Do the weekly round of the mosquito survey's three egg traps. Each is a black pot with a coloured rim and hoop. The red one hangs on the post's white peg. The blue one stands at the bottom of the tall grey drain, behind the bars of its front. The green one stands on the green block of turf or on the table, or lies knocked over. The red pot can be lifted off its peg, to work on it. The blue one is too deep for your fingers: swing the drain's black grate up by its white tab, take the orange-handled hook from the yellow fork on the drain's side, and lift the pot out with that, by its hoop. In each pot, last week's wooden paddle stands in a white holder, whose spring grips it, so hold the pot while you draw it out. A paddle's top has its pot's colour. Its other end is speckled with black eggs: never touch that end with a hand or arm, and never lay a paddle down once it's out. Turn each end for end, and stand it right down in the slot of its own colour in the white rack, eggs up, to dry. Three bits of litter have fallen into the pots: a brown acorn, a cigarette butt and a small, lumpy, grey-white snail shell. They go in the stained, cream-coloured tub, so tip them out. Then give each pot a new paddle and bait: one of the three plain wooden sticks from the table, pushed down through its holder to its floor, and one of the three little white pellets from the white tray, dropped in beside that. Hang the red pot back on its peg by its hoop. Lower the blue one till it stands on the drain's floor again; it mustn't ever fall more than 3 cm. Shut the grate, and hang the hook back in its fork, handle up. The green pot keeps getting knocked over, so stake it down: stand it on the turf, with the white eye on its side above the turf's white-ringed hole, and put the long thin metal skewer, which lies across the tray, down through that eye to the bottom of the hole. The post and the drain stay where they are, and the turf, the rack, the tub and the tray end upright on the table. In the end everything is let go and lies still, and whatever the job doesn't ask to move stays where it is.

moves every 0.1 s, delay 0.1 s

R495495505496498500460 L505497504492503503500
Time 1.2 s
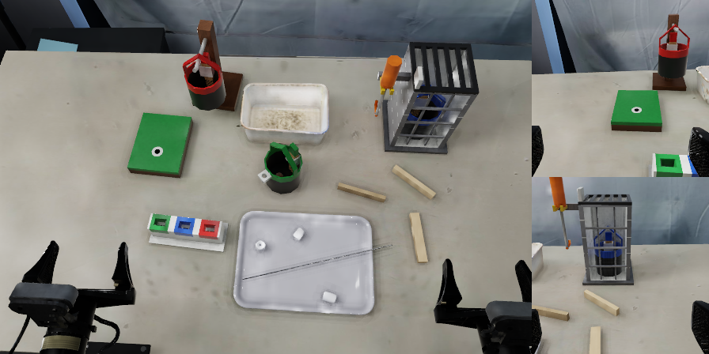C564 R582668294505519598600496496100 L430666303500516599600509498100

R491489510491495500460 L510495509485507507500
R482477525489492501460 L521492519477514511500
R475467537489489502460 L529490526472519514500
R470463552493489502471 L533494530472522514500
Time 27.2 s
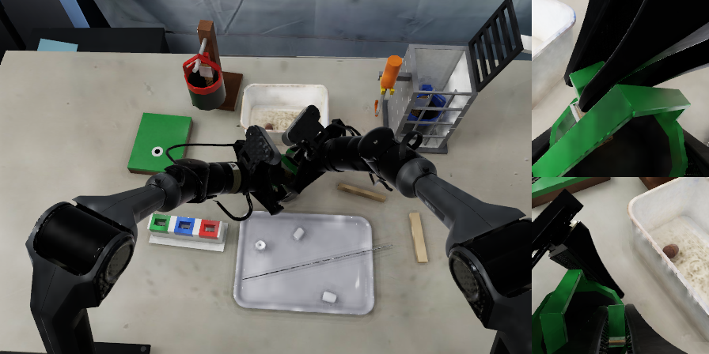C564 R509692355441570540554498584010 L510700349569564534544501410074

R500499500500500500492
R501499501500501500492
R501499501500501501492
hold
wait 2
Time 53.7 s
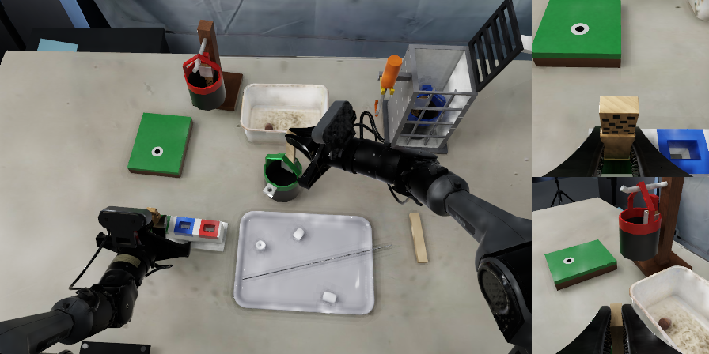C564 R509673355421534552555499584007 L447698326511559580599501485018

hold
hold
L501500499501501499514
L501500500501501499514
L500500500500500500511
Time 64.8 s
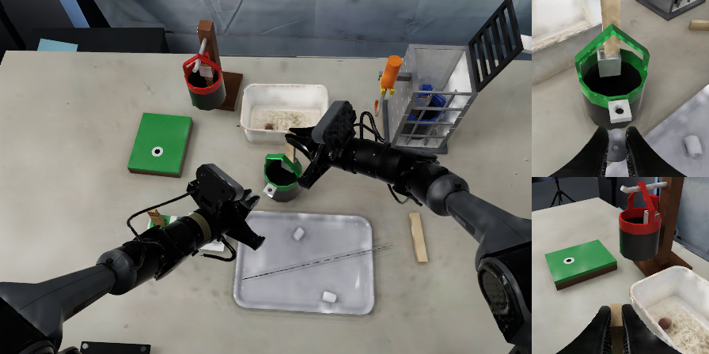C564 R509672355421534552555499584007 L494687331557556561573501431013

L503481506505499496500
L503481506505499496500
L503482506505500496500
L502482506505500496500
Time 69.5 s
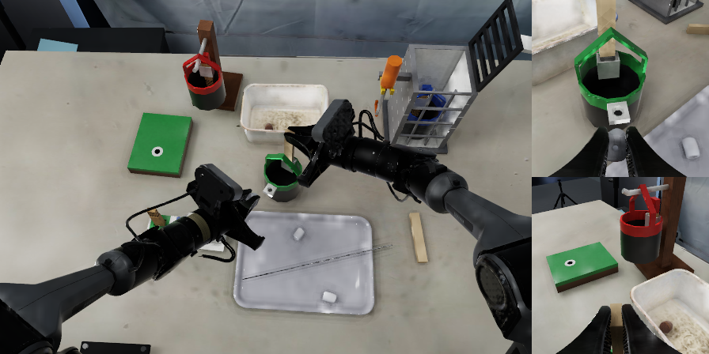C564 R508672356420533551554500584007 L494687331557555561573500432013

L503482507505500497500
L503482506505500497500
L503483506505500497500
L503482506505500497500
R500502500 L503482506505500497500
R501504500 L503483506505500497500
R501506500 L503483506505500497500
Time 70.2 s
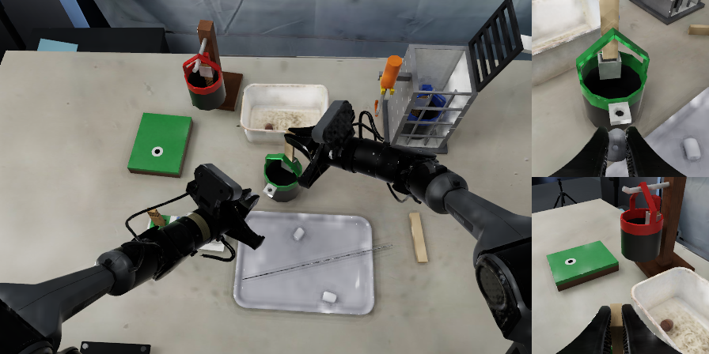C564 R508673356420533551554500584007 L494687331557555561573500432013

R500507501 L503482506505500497500
R500508502 L503482506505500497500
R500510502 L503483506505500497500
R500509501 L503483506505500497500
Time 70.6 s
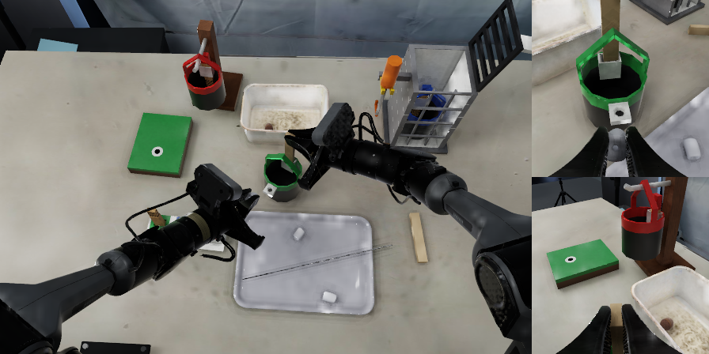C564 R509674356420533551553499585007 L494687331557555561573500432013

R500506501 L503482506505500497500
R500503501 L503482506505500497500
R500503501 L503483506505500497500
R500503501 L503483506505500497500
R500503501 L503482506505500497500
R500503501 L503482506505500497500
R500502501 L503483506505500497500
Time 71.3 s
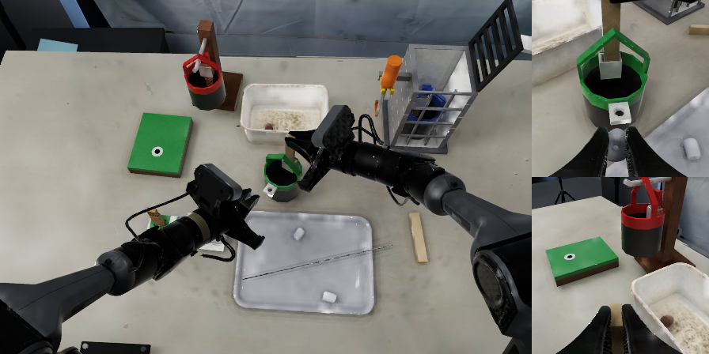C564 R509676356420533551553499585007 L494687331557555561573500432013

R500502501 L503483506505500497500
L503482506505500497500
L503482506505500497500
L503482506505500497500
L503483506505500497500
R500507501 L503482506505500497500
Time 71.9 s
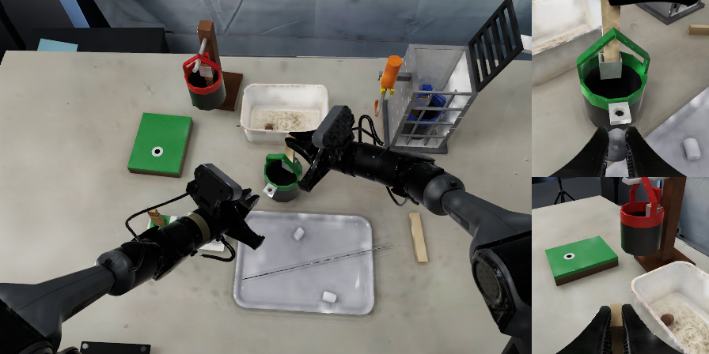C564 R509676356420533551554499584007 L494686331557555561573500432013

R499514501 L503485506504500497500
R500519500 L503486506504500497500
R500524500 L503486505504500497500
R500527500 L503486505504500497500
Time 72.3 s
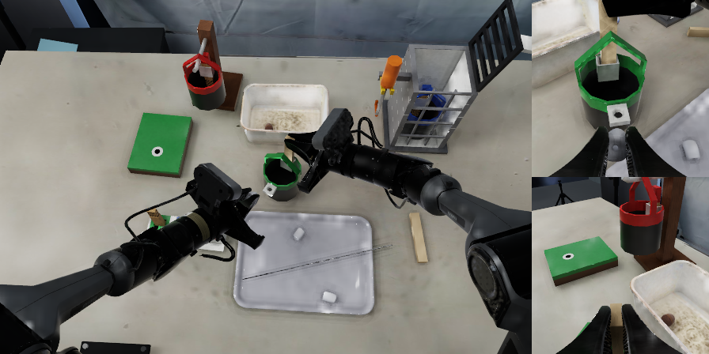C564 R508679356420531551554499584007 L494686331557554561573500432013

R501529499 L503486505504500497500
R500529499 L504486505504500497500
R500529498 L504486505504500497500
R500530498 L503486505504500497500
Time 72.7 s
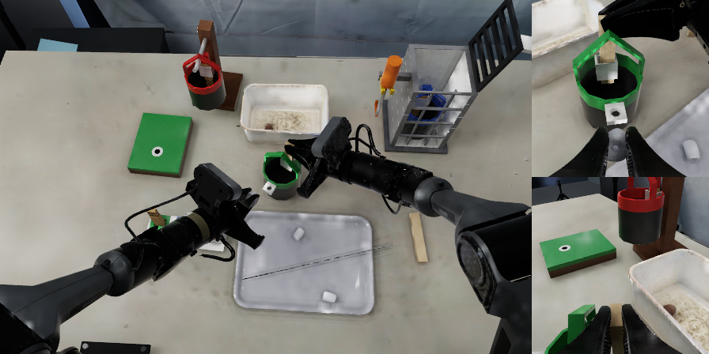C564 R509686357420531551554499584007 L494686331557554561573500432013

R500529497 L503486506504500497500
R500522496 L503486506504500497500
R500515496 L503486505504500497500
R499511496 L504486505504500497500
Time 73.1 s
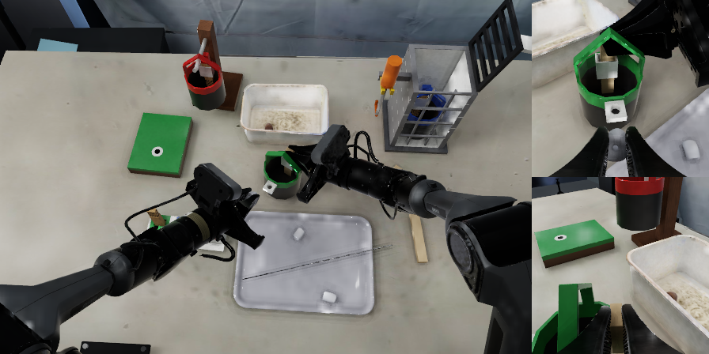C564 R509691357420530552554499584007 L494686331557554561573500432013

R499510496 L504486505504500497500
R499505496 L503486505504500497500
R499500496 L503486506504500497500
R499501496 L503486506504500497500
R499501496 L504486505504500497500
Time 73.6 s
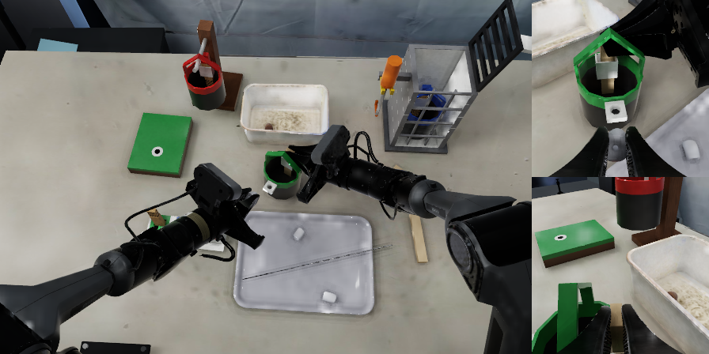C564 R509691357420531552554500584007 L494686331557554561573500432013

R499501496 L504486505504500497500
R499501496 L503486505504500497500
R499501496 L503486506504500497500
R499501496 L503486506504500497500
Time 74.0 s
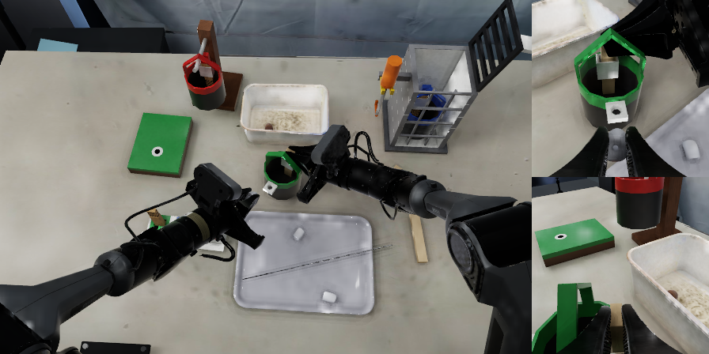C564 R509691357420532551554500584007 L494686331557554561573500432013

R498501497 L503486505504500497500
R498501498 L504486505504500497500
L504486505504500497500
L503486505504500497500
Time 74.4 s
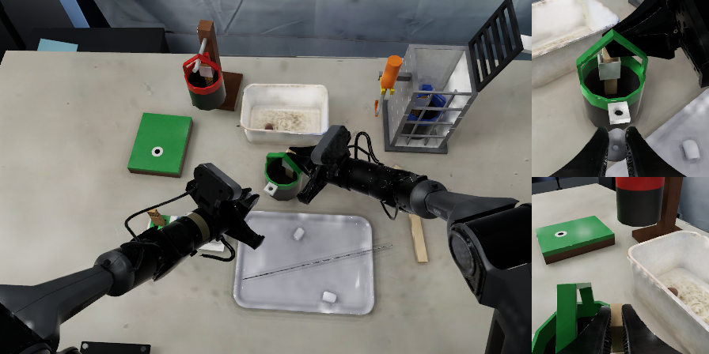C564 R509691356421533551554500584007 L494686331557554561573500432013

L503486506504500497500
L503486506504500497500
L503486505504500497500
R499497499501499500514 L504486505504500497500
R499493499501499500508 L504486505504500497500
R500494499 L503486505504500497500
R500494500 L503486506504500497500
R511487494 L503486506504500497500
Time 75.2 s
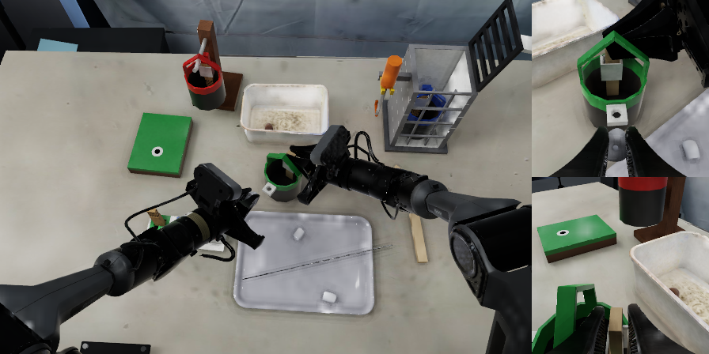C564 R509690356420533551553499585015 L494686331557554561573500432013

R522480488 L503486505504500497500
R531477489503503497511 L504486505504500497500
R536477494506505495511 L504486505504500497500
R539485505510510486506 L503486505504500497500
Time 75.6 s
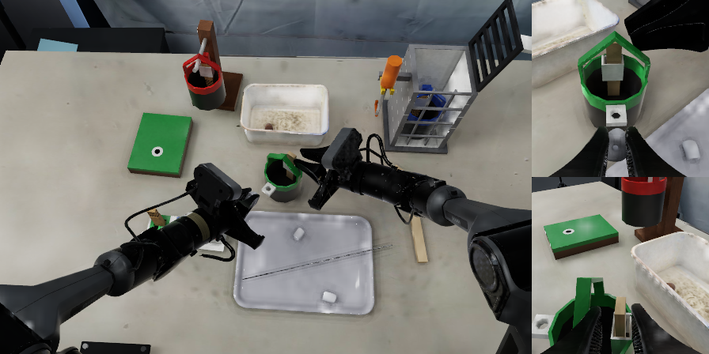C564 R516684351422535552554496584025 L494686331557554561573500432013

R541495514514514477500 L503486506504500497500
R548504517515516467500 L503486506504500497500
R554508516514517462500 L504486505504500497500
R557511506508515459500 L504486505504500497500
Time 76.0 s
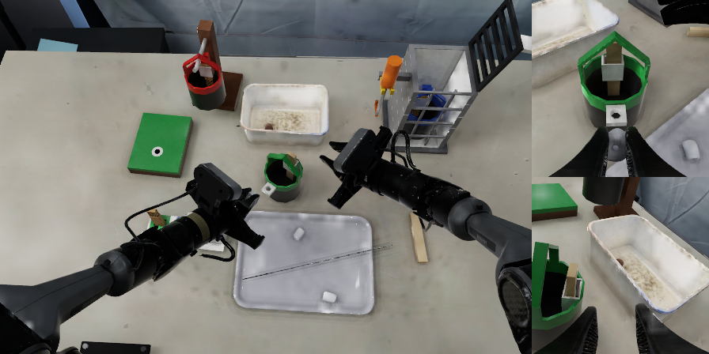C564 R532684354446549568560465572025 L494686331557554561573500432013

R558514496502512457500 L503486505504500497500
R552515485495508460500 L503486506504500497500
R546517477489504462500 L503486506504500497500
R534516469484499468500 L503486505504500497500
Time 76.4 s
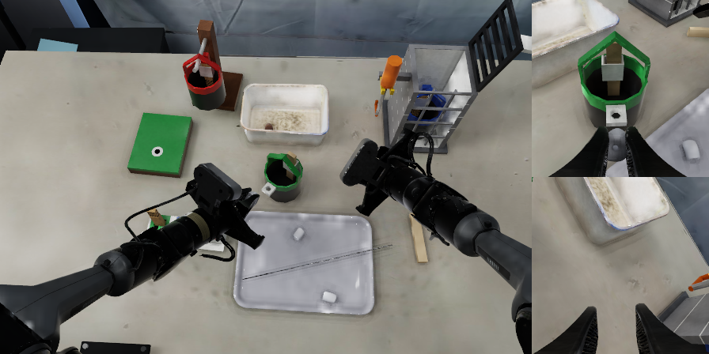C564 R549689349481569570544442569025 L494686331557554561573500432013

R524515464480495471500 L504486505504500497500
R508511456474488477500 L504486505504500497500
R497507450471484481500 L503486505504500497500
R484502443468477487500 L503486506504500497500
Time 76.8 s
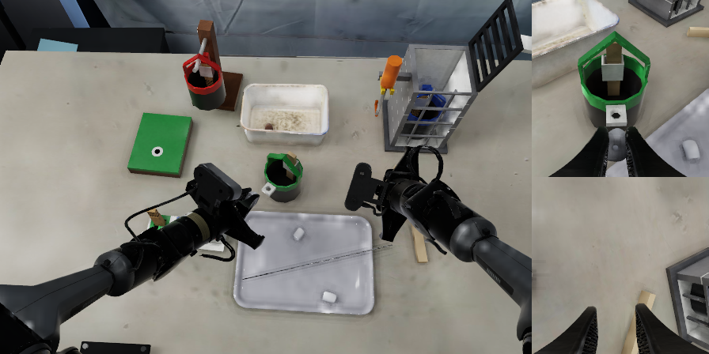C564 R554695335499589545519456588025 L494686331557554561573500432013

R475499439467474492500 L503486506504500497500
R471493444470474498500 L504486505504500497500
R471490450474475501500 L503486505504500497500
R476490463481481503500 L503486505504500497500
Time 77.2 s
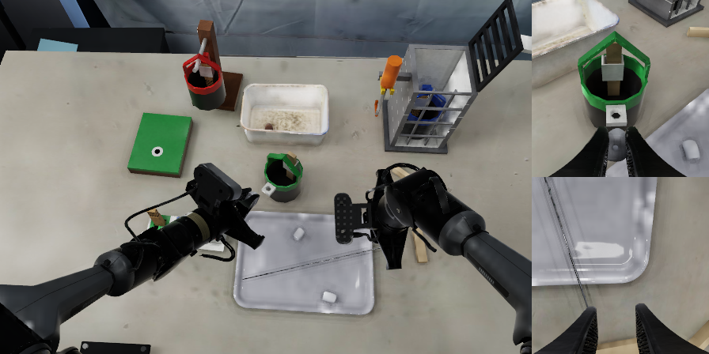C564 R545694316497599511490488599025 L494686331557554561573500432013

R481492473486485504500 L503486506504500497500
R488495485492492503500 L504486505504500497500
R492497495496496502500 L504486505504500497500
R495499500 L503486505504500497500
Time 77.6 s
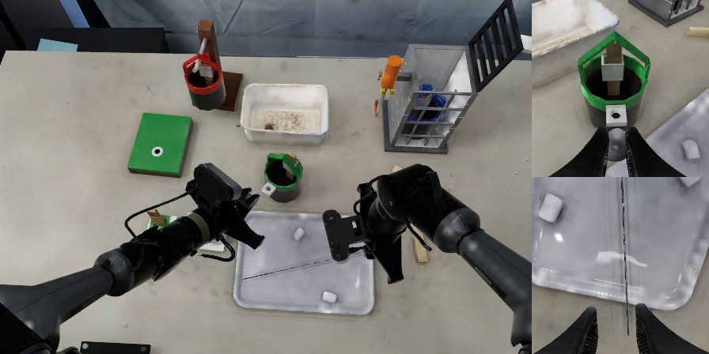C564 R541692309494600499478499598025 L494686331557554561573500432013

R496499502 L503486506504500497500
R496499502 L503486506504500497500
R496500502 L504486505504500497500
R496500502 L503486505504500497500
R496499502 L503486505504500497500
R496499502 L503486506504500497500
R496500502 L504486505504500497500
R496500502 L504486505504500497500
R496499502 L503486505504500497500
R496499502 L503486506504500497500
R496500502 L503486506504500497500
R496499502 L503486505504500497500
R496499502 L504486505504500497500
R496500502 L504486505504500497500
R496500502 L503486505504500497500
R496499502 L503486506504500497500
R496499502 L503486506504500497500
R496500502 L503486505504500497500
R496500502 L504486505504500497500
R496499502 L504486505504500497500
R496499502 L503486505504500497500
R496500502 L503486506504500497500
R496499502 L503486506504500497500
R496499502 L503486505504500497500
R496499502 L503486505504500497500
R496499502 L504486505504500497500
R496500502 L504486505504500497500
R496500502 L503486505504500497500
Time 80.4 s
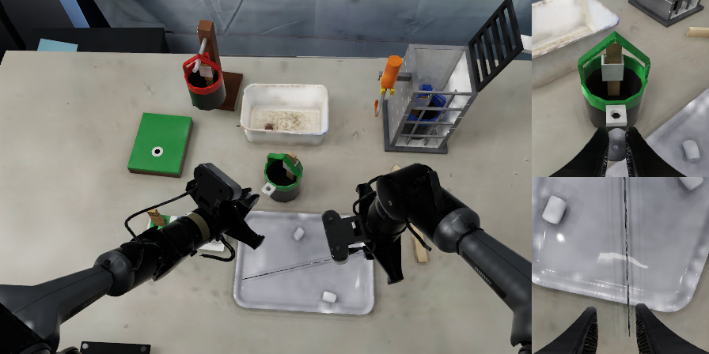C564 R541692309493600499478499598025 L494686331557554561573500432013

R498500501 L503486506504500497500
R498500501 L503486506504500497500
L503486505504500497500
L504486505504500497500
L504486505504500497500
L503486505504500497500
L503486506504500497500
L503486506504500497500
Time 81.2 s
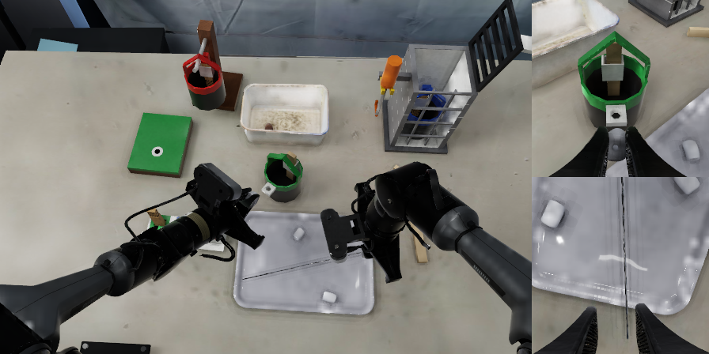C564 R540692309492600499478499598025 L494686331557554561573500432013

L503486505504500497500
L504486505504500497500
L504486505504500497500
L503486505504500497500
L503486506504500497500
L503486506504500497500
L504486505504500497500
L504486505504500497500
L503486505504500497500
L503486506504500497500
L503486506504500497500
L503486505504500497500
L504486505504500497500
L504486505504500497500
L511493516504503497500
L518499528504505497500
L523504534504507497500
L524507534503507497500
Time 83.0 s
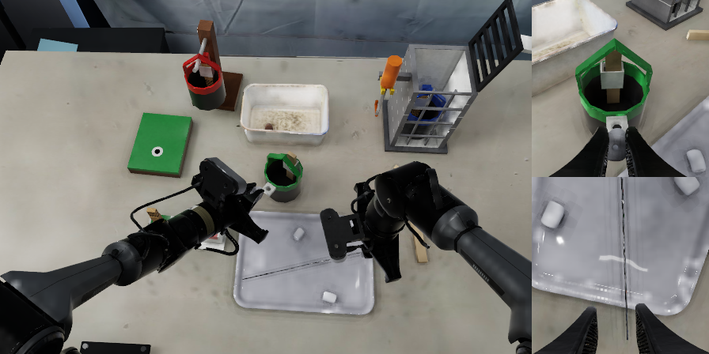C564 R540692309492600499478499598025 L498688337560553560570501429013

L522505529503505497500
L519503524503503497500
L517501521503501497500
L516503519
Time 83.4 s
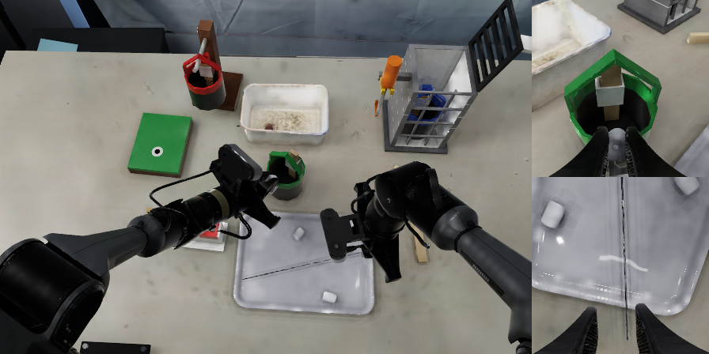C564 R540692309492600499478499598025 L504691344564552557567500425013

L510502514
L506502508
L503502504500500500514
L502502503500500500509
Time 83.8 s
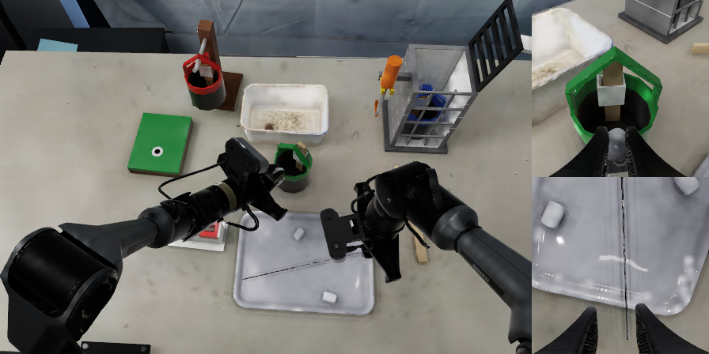C564 R540692309492600499478499598025 L506692346564550558567500426017

L502500503
L502496503
L503495503
L503495504
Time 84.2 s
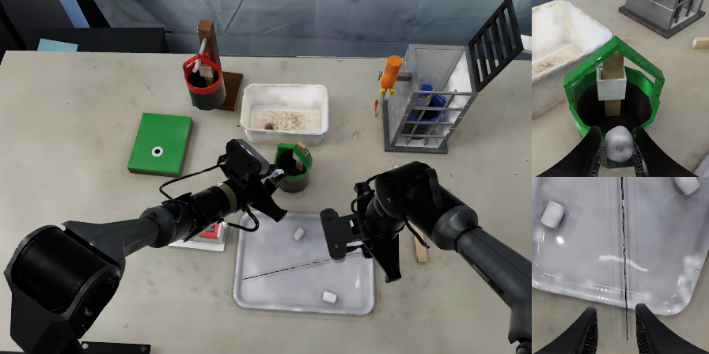C564 R540692309492600499478499598025 L506693346564551557567500426022

L503495504
L503495504
L503495504
L503495504
L502495503
L502497502
L501498501
L501498501
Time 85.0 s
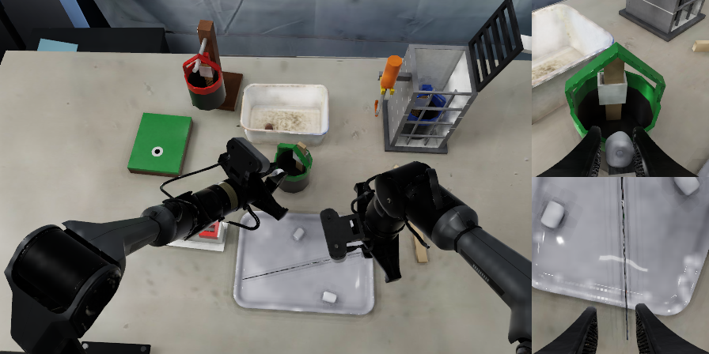C564 R540692309492600499478499598025 L507692347564550558567501426022

L501498501
L501498501
L501498501
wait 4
L491493490
L482487481
L478483476
L477482477499499500500
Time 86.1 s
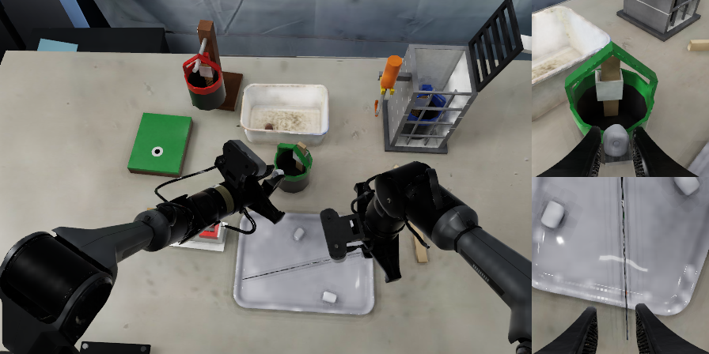C564 R540692309492600499478499598025 L503689343565550557566501425022

L483488484499497501540
L488495490498495501540
L493501494497494502540
L495503495497494502540
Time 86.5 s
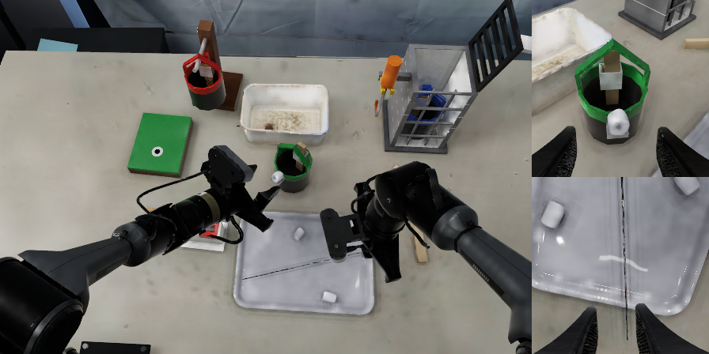C564 R540692309492600499478499598025 L500687340563551559568501427061

L497503495497494502532
L497503495497494502515
L497503496498494501500
L498503496498495501500
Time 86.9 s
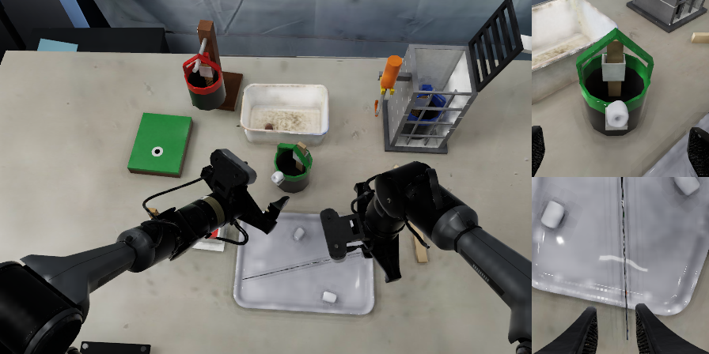C564 R540692309492600499478499598025 L499688338557555561572500431099

L498502497498495501500
L498502497498496502500
L497502497498496501500
L498500498499497501500
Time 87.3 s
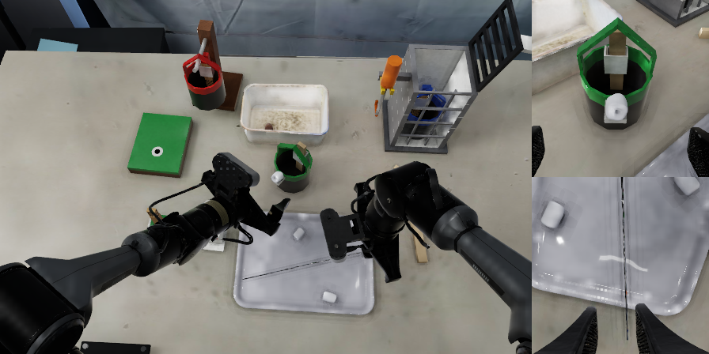C564 R540692309492600499478499598025 L499690338554558562575501434099

L499498499
L499498499
L499497500
L499496500
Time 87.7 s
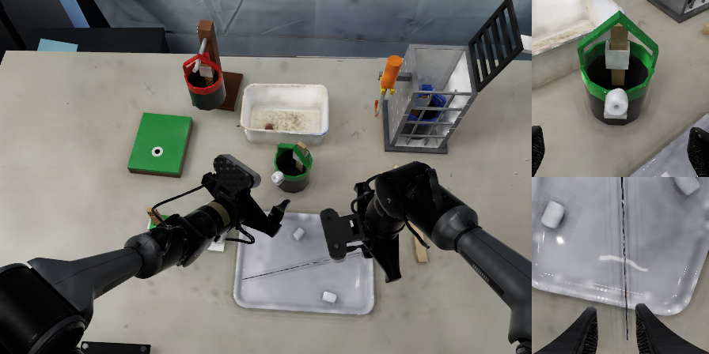C564 R540692309492600499478499598025 L499690337552558562576501435099

L499496500
L499496500
L499496500
L499496500
L499496500
L499498500
hold
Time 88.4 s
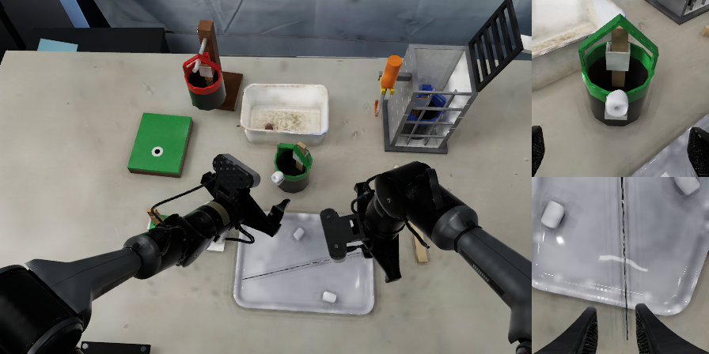C564 R540692309492600499478499598025 L499690337552558562576501435099

hold
hold
L509502512500501500500
L518505524500503500500
L523511531500503500500
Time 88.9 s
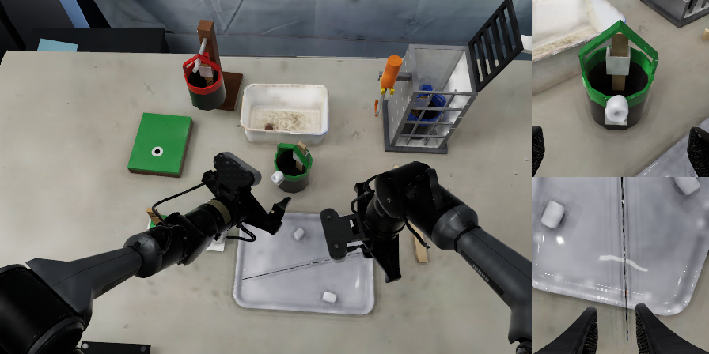C564 R540692309492600499478499598025 L502689340554557563576501435099

L523519530499503500500
L518522525
L515520521
L514517519
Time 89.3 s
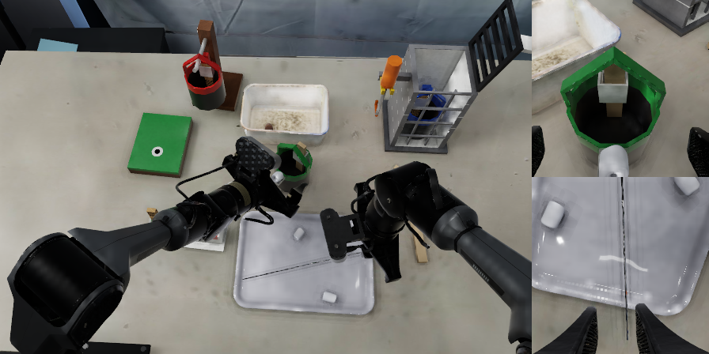C564 R540692309492600499478499598025 L509694349555558561574501433099

L514516518
L513515516
L512514515
L508510510
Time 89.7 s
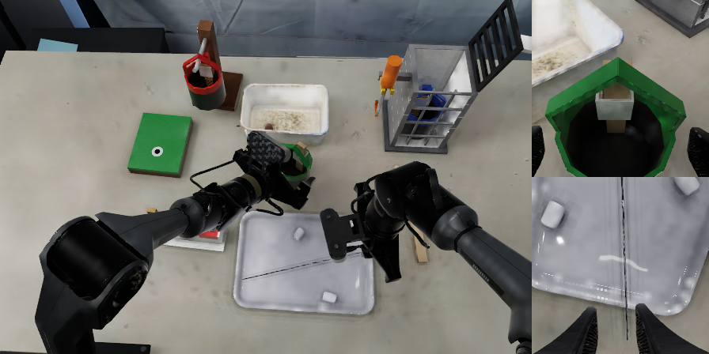C564 R540692309492600499478499598025 L513699354555558561574500433099

L505507506
L502504502500500500460
L502504501500501500460
L502504501500501500465
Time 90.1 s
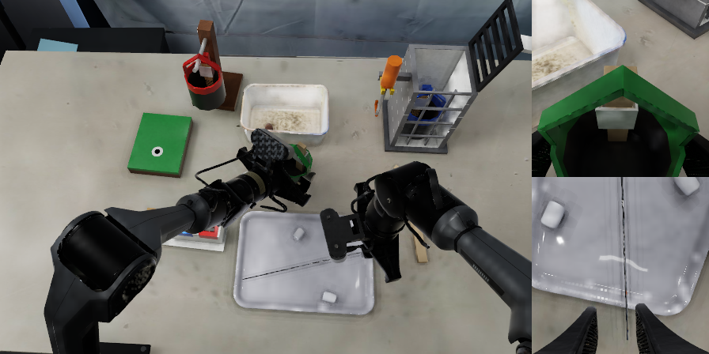C564 R540692309492600499478499598025 L514699355555558561574500433074

L502504501500500500477
L501504501500500500477
L501504501500501500477
L502504501
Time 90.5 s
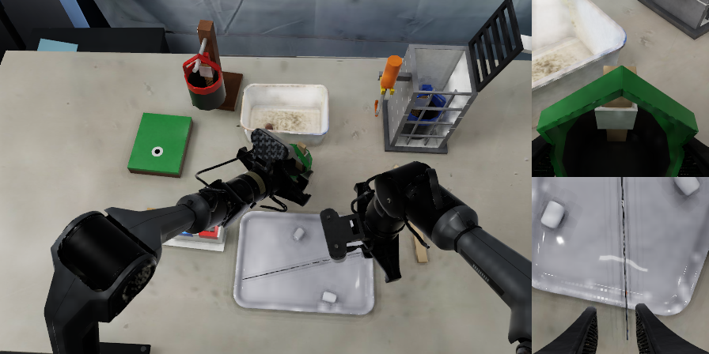C564 R540692309492600499478499598025 L514699355554558561574500433074

L502504501
L502504501
L502504501
L502504501
L501504501
L501504501
L502504500
L502504500
L502504500
L501504501
L501504501
L501504501
L501504501
L501504501
L502504500
L502504500
L501490500
L500476500
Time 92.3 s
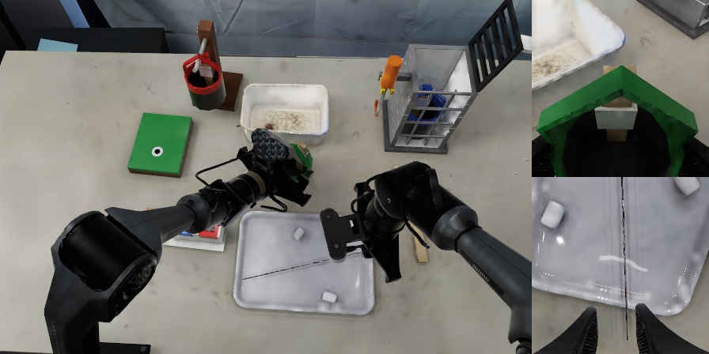C564 R540692309492600499478499598025 L514699355555558560574500433074

R485503500500498500500 L490471500500497499490
R470506500500496500500 L482466502501495498490
R464509500500499500500 L459473503501488497490
R466511500500503501500 L439484502500482498490
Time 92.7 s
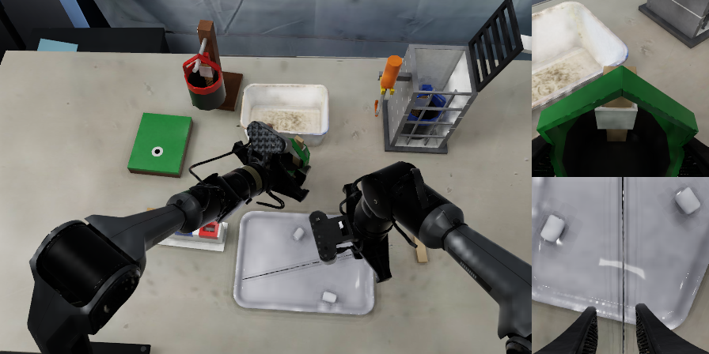C564 R533694309493600497474501596025 L509690355552558562577500436074

R478515501501504501500 L425492502500478499490
R487519503502504501500 L421494503500476499490
R494514504502503501500 L425492507502476500490
R498509501 L430490511503477500490
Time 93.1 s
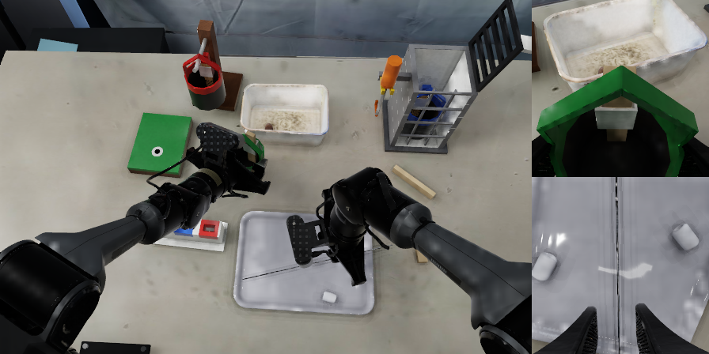C564 R527698309493600498476500597025 L484690356534561572590499457074

R500504500 L433489519504477501490
R501503500 L434489525504476501490
R501503500 L433489533503475501490
R500503500 L432487540503475501490
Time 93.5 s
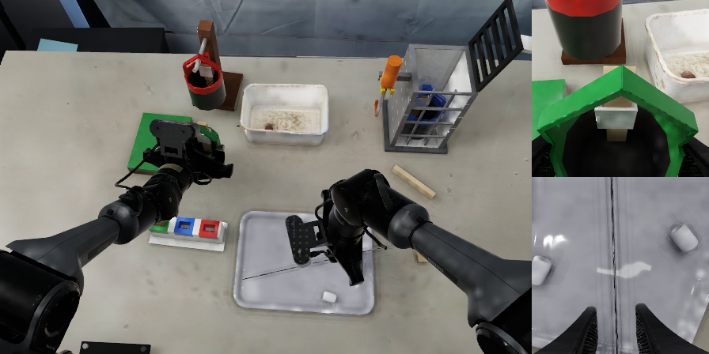C564 R527699310493600498477500597025 L465688362517560578598500479074

R500503500 L436489543503477501490
R501503500 L440494540502479501490
R501503500 L452499531500484501490
R501503500 L462502524500487500490
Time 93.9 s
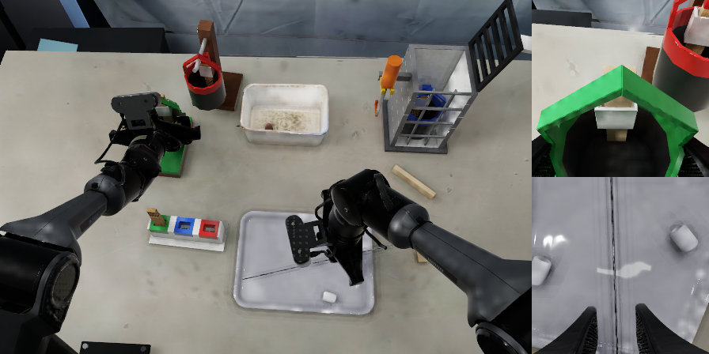C564 R527699310493600498477500597025 L444685377496558581600500505074

R501503500 L476508515500492500490
R501503500 L486512509500495501490
R500502500 L493513506
L495512505
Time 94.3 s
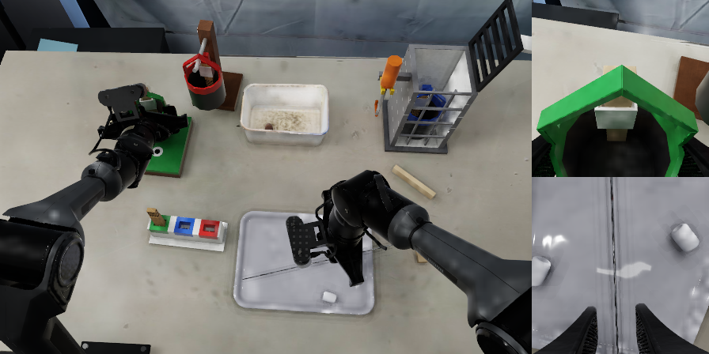C564 R527700309493600499477500597025 L439689380490559580599500512074

L496507504
L496503503
L496501502
L496501501
